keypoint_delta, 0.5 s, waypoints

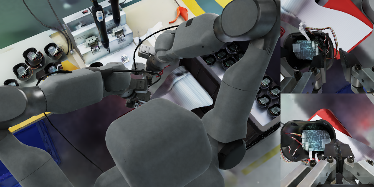R 7 999 565, -27 96 4, 16 1 99, 4. L -11 1001 483, 20 96 18, -15 21 -97, 20. Camera 1089, 0 88 47, 100 0 0

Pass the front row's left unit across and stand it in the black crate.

R527501517501501505500500496 L456465501505500501500497510
